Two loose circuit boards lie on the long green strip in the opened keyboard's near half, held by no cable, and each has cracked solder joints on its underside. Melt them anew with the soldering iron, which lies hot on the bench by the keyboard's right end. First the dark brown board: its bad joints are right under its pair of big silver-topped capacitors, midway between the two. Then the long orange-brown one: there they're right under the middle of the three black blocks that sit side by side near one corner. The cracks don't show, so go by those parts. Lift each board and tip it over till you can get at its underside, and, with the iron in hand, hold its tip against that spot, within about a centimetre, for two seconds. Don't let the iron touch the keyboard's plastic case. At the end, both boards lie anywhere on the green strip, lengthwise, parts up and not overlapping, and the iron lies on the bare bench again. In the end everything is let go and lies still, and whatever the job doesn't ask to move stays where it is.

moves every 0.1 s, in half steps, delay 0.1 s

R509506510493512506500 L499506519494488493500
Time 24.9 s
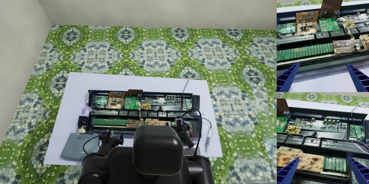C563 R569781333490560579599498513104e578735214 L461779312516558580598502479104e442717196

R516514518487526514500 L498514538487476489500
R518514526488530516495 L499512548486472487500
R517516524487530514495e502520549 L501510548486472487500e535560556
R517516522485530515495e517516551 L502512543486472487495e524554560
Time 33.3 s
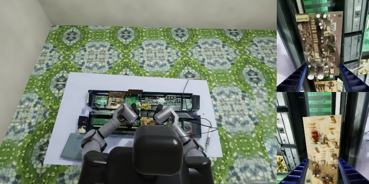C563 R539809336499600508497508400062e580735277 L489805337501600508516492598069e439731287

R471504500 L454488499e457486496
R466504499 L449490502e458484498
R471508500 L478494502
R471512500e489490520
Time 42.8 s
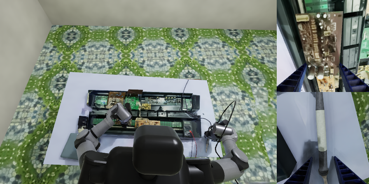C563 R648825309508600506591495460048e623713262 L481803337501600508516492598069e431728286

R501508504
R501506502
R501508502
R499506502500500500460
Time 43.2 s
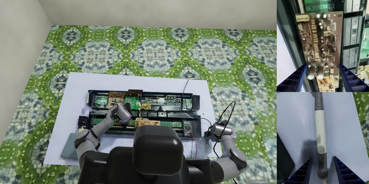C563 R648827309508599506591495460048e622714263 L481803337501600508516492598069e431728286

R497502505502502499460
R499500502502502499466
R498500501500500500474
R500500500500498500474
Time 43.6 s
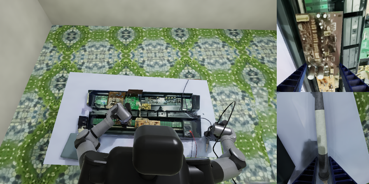C563 R648827309508599507591495459027e621714263 L481803337501600508516492598069e431728286

R500500500500498500474
hold
hold
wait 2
R499470502 L511488501499500488490
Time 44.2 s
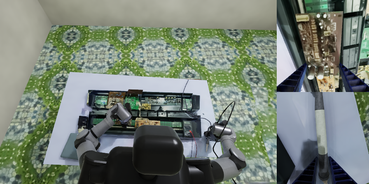C563 R648827309508599507591495460027e622714262 L481803337501600508516492598069e431728286

R499440502500502500490 L524474504499500475490
R501440504 L518474505500500477490
R493444506501506504490 L520476503500500479490
R490436509500512506490 L521474502500500477490
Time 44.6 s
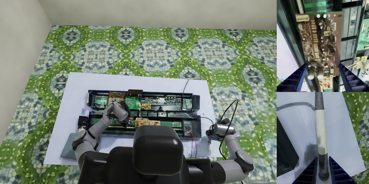C563 R648818309508599506590495458027e627707259 L485799338516599507516490598069e428728285

R496428514501514504490 L521472502500500477490
R484430515501516504490 L520472505500500477490
R475434514502520506490 L524470504499500475490
R473438516502518508490 L520472505500500477490
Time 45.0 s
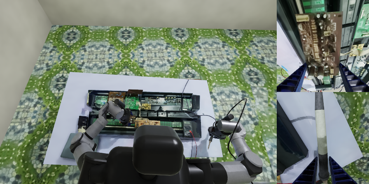C563 R645804311506600505584498447027e631700257 L490793338532594506514488598069e425728282

R462450513502520506490 L522472504499500475490
R446460514502524506490 L524472504500500473490
R447472511502518508490 L518478503500498477490
R445478510502518508490e500504492 L517480501498498480490
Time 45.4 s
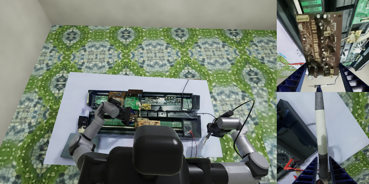C563 R637794314502600506574503433027e633694255 L495787339549587506513486598069e424729280

R436484508502522506490e498510492 L521478502499498475490
R432488511502520508490 L521480502500496477490
R436486510502520508490 L518482503498494478490
R432486509502522506490 L523480502499496475490
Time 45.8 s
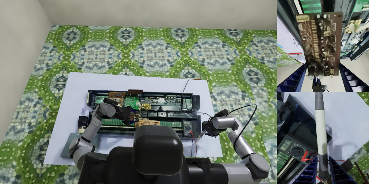C563 R625791315498600507562507422027e633695254 L499782339562578507509485598069e424730277

R434488509502518506490 L519484501500496477490
R432488509502518508490 L519484501500494477490
R431486514502522508490 L520484503499492475490
R435486513502520506490 L519488501498494478490
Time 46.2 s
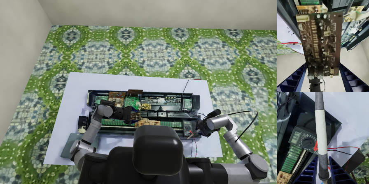C563 R611789316495600508548509413027e632697254 L503778340574566509503484599069e425732274

R435486513502520506490 L516490499498494478490
R429486512502522508490 L519488501499492475490e524522474
R432486511502518508490 L517490501500492477490e524520476
R434486511502518508490 L516490499498492478490
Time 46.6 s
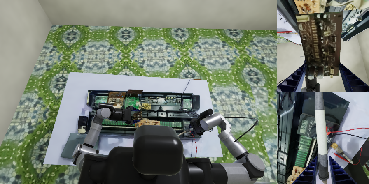C563 R598787319492599509532512406027e631700255 L507775340584553512496484599069e429736269

R431486512502522508490e483534505 L517492501497490476490
R434486511502520506490e483536505 L516494499498490478490
R435484513504520505490 L516496499498490478490
R431484514504522507490 L517494501499490475490
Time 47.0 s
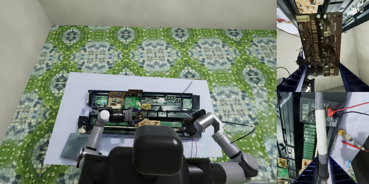C563 R585785320489599512515513402027e628706257 L510773340591539517487486598069e433739265

R432486509502518508490 L515496500498490478490
R434486511502518508490 L515494500498490480490
R432486511502520508490 L516494499498490478490
R436486508502518506490 L515496500498490480490
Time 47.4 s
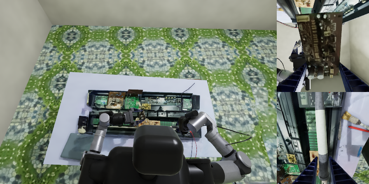C563 R572782322486598515498514401027e624712259 L514772340594524523479489597069e438741262

R462490507501510504490 L508500500499494488490e498500494
R469492507503508503490 L506498500499496490490e491498498
R471494506501510502490 L506500498500496492490
R466492504501508504490 L510498497497496490490
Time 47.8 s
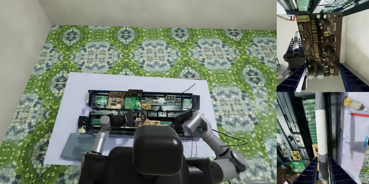C563 R564781323485598516488515402027e620716262 L516771340595515527474492596069e439742261

R474492505503508503490e483520505 L508498498497496490490
R478494504501506502490e484518503 L504498501500498492490
R484496503 L504498499500498494490e492498502
R487496506502504501490 L504498501e486496502
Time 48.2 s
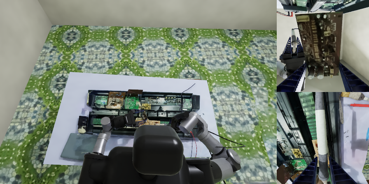C563 R559780324484597517482514403027e617720263 L517770340595509529471494596069e441742260

R488496503 L505502496499500498490
R488496501501502502490 L504498499
R488496501500504500490 L504498499499498496490
R488496503 L504498499
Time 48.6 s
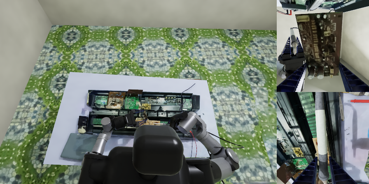C563 R557779324484597518479515403027e616721264 L517770340595508530470495595069e440742260

R490496503
R497498503 Le492498502
Le492498502
hold
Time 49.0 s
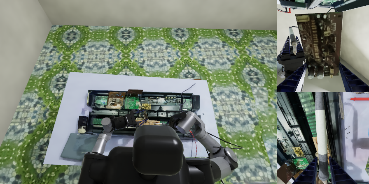C563 R555779324484597518479515403027e615721264 L518770340595507531469496595069e440742260

hold
hold
hold
hold
hold
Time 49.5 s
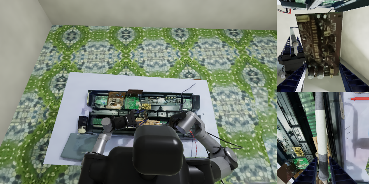C563 R555779324484597519479515403027e615721265 L518770340595507531470496595069e440742260

hold
hold
R490492522
R480486539
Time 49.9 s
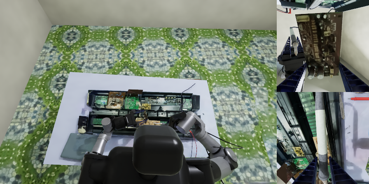C563 R555779325485597519479515403027e615721265 L518770340595507531470495595069e439742260

R481488535
R484492525
R483492521
R483492521e496486528
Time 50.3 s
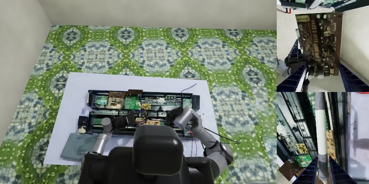C563 R551776332485597519479516403027e611721272 L518770340595507531470495595069e439742260

R488494516e501484525
R495496512
R491498505
R488500501
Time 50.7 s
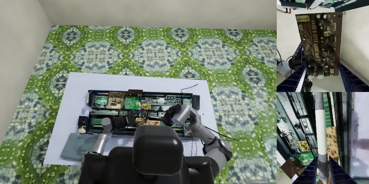C563 R549775335484597519479516403027e610720277 L518770340595507531470495595069e439742260

R488498501
R490498501e503490510
R490498501e505488511
R494500500
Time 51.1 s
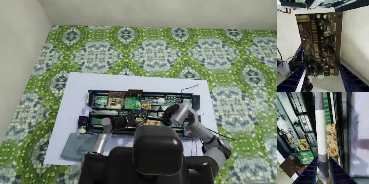C563 R546775335484597519479515403027e609719279 L518770340595507531470495595069e439742260

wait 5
R496500499
R496500499
R498500499
R498500499
Re509488504
Re509488504
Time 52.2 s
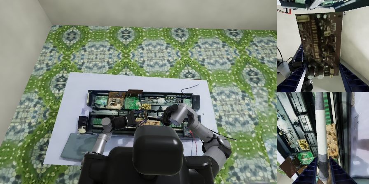C563 R546775335485597519478515404027e609718280 L518770340595507531469496595069e439742260

hold
hold
hold
R498498499
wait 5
R498498499
R498498499
R498498499
R498498499
R498498499
R498498499
R498498499
R498498499
R498498499
hold
R526500505 L494504500500504508490
R555500511 L487510499499508519490
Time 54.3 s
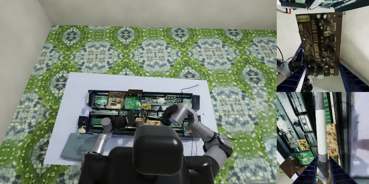C563 R546775335484597519479515403027e611717280 L518770340595508530470495595069e438742261

R573504516 L482510503500508523490
R570500503498504494490 L480510502502510529490
R563494488498504492490 L475514501499512534490
R559490481500502492490 L473512501500512535490
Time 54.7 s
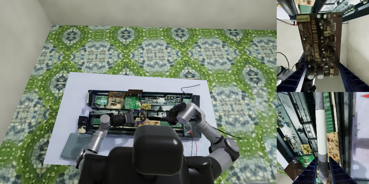C563 R557774336485597518479515403027e617713276 L514773340594525524478492597069e431739263

R558490477500502492490 L475514501502512535490
R557490475500502492490 L475514501502512535490
R558488477500502492490 L473516501500512537490
R558488477498502492490 L471520500500512537490
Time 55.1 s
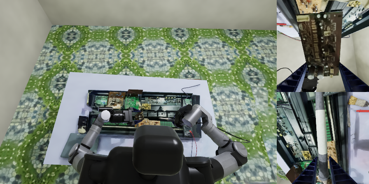C563 R568772331490598518479515403027e623708270 L508777340586549516489488599069e423733270

R558488477498502492490e522482467 L472522498500510535490
R558488477500502492490e521482465 L470526498498508536490
R558490477500502492490 L470528498498508538490
R558488477500502492490 L469532501498504538490
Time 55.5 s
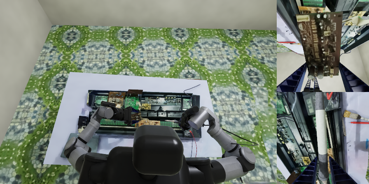C563 R578769326494598517480515403027e627704264 L502782340570571510498488599069e419727277

R558488477500502492490 L468536499500504537490
R536492488498500494490 L466540497498502538490
R515498496 L466542497498500538490
R509500502 L466544497498500538490
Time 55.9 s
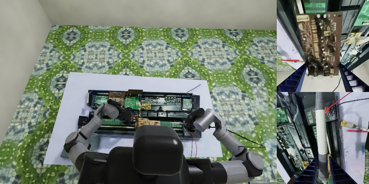C563 R585768323498599516480515403027e631699259 L495791340548587508503489599069e419723283

R509500502 L467546495498498536490
R508500500 L467548495500496535490
R506500500 L465550495498496538490
R506500500 L470546496497498534490
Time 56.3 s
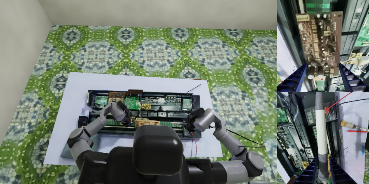C563 R586768323498599516480515403027e631699259 L488800339523597508503491600069e424723287

R504500501 L475538499500498527490
L476532496500498523490
L487520498500498515490
L494518500500498506490
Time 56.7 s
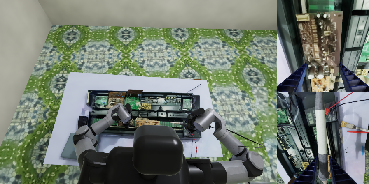C563 R586768323498599516480515403027e631699259 L483808338504600508504492600069e430725290

L496518501
L496520501
L496518499
L496514499499500502490
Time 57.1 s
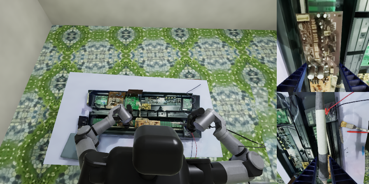C563 R586768323498599516480515403027e631699259 L483811339502600508504492600069e431725291

L498512499
L498508501
L499508502
L500510500
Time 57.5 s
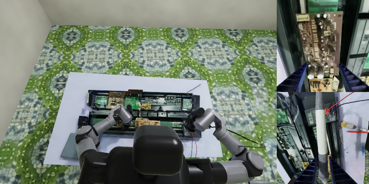C563 R586768323498599516480515403027e631699259 L482813338502600507504493600069e432726290

L498508501
L498504501500500500514
L498504501500498500513
L500502500500498500511
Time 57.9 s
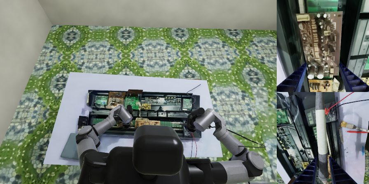C563 R586768323498599516480515403027e631699259 L482814338502600507504493600075e433726290

hold
hold
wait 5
L500458500
L502416499
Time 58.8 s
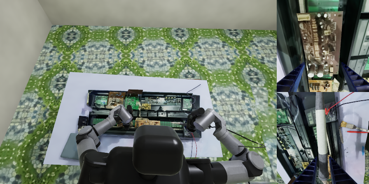C563 R586768323498599516480515403027e631699259 L482813338501600507503493600081e433726291

L533426505503502495500
L563458501502504491500
L558478494499502490500
L560488497499502490500
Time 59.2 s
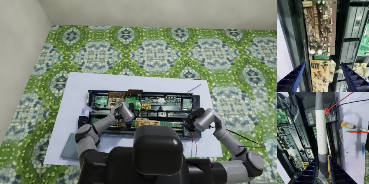C563 R586768323498599516480515403027e631699259 L489802338505600507503493600081e433724293

L566498498499502490500
L570502497501502489500
L565504496502500491496e541518497
L567504495499500490500e544518495
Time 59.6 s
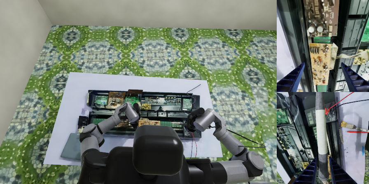C563 R586768323498599516480515403027e631699259 L503801337512599507504492600080e439726293

L563504494497500490500
L535504500
L532500501501502496500
L531502499501502496500
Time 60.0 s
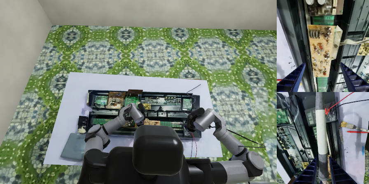C563 R586768323498599516480515403027e631699259 L513802336517598506503493600078e446729293

L533502499501502496500
L525502499
L519500501501500498500
L516500499
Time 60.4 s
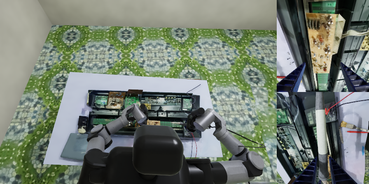C563 R586768323498599516480515403027e631699259 L519802336520598507504493600078e450729293

L515500500499500498500
L513500501
L511500501501500498500e497492511
L513498501e495490512
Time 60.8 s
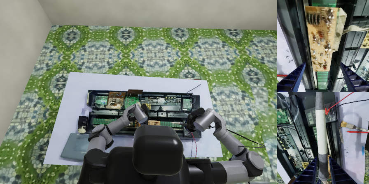C563 R586768323498599516480515403027e631699259 L522803336521597507503493600078e451729294

L509500502499502498500
L506500500
hold
hold
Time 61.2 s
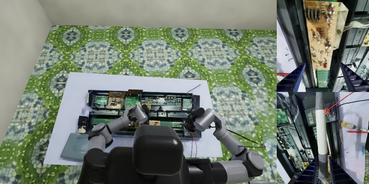C563 R586768323498599516480515403027e631699259 L523803336522597506503493600078e451728295

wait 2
L512518499502502499500
L520536498502504501500
L520540496501506502500
L512532499
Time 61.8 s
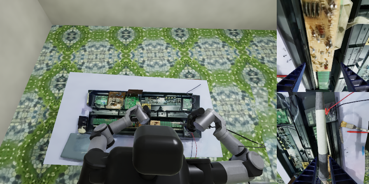C563 R586768323498599516480515403027e631699259 L526807335523597507505492600078e454728294

L506522500
L504520499e509492510
L501518502e505490511
L495518504
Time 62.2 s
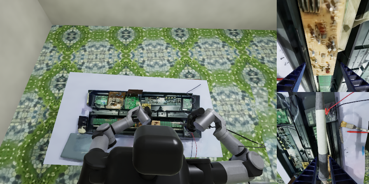C563 R586768323498599516480515403027e631699259 L528812335523597506506492599078e457728295

L497514503
L500512500
L502510499
L500510500
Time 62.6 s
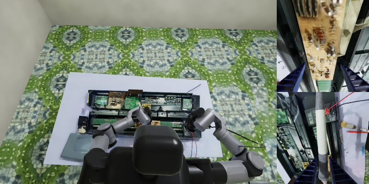C563 R586768323498599516480515403027e631699259 L527814336523597507506492599078e458728295

L501512498e503490510
L499508498e499488513
L495504504501502502460
L497500503501502502460
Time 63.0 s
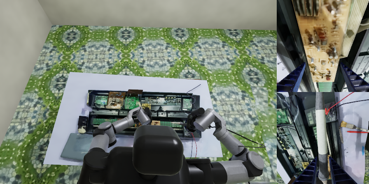C563 R586768323498599516480515403027e631699259 L528816336523597506506492599071e458727296

L498500501501502502460
L500500500500500500460
L499500498500500500460
L499500498500500500460
